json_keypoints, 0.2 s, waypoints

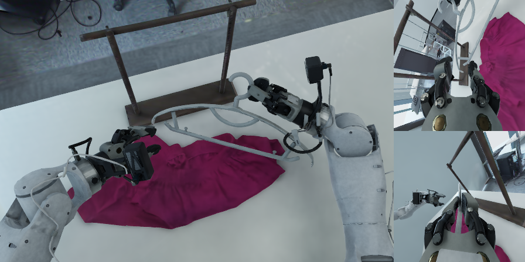R 561 -226 275, 66 73 17, 66 -45 -60, 6. L 524 21 240, 38 -87 -32, -73 -6 -68, 36. Camera 237 5 918, 37 -12 -92, -30 -95 0
{"right": {"points": [482.3, -314.2, 253.9, 552.5, -220.2, 282.3, 569.6, -231.8, 266.8]}, "left": {"points": [478.5, 125.0, 278.8, 503.7, 19.1, 221.1, 544.2, 22.6, 259.3]}}

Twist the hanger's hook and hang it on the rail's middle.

{"right": {"points": [464.4, -275.6, 285.2, 549.0, -193.5, 309.6, 561.4, -205.7, 299.6]}, "left": {"points": [468.5, 160.5, 297.2, 494.0, 54.5, 239.8, 534.5, 58.2, 278.3]}}
